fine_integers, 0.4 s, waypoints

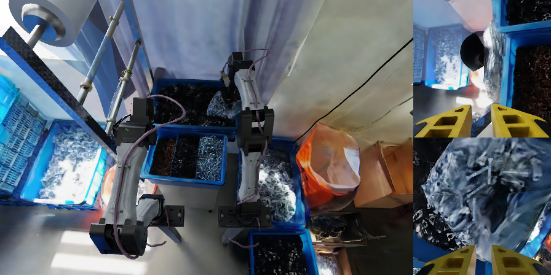R 464 -118 139, 20 8 -98, 34 -94 0, 13. L 236 220 236, 50 33 -80, 3 -93 -36, 16. Camera -172 -11 926, 50 -1 -87, 1 -100 1
46405,-11836,13911,-30388,-5265,-3334,1255,23649,21988,23597,-26799,897,-7215,1577

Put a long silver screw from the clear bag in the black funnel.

48483,-10308,9767,-30383,-6190,-2527,1115,17270,17852,31490,-29557,1806,-10115,1710
